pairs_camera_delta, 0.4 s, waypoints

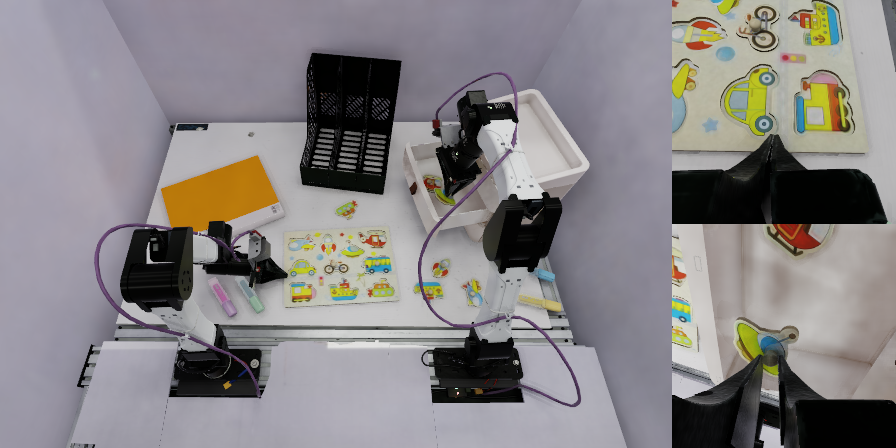R 286 -87 959, -17 37 91, 94 -22 27, 12. L -138 132 1007, 96 9 26, 9 80 -59, 0. Camera 957, -2 -50 -86

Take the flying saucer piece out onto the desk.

R: position x=-20 y=+13 z=-61 rotation rx=+3.7 ry=-11.3 rz=-16.8 grip=-12 | L: position x=-4 y=+10 z=+7 rotation rx=-1.5 ry=-2.8 rz=+1.2
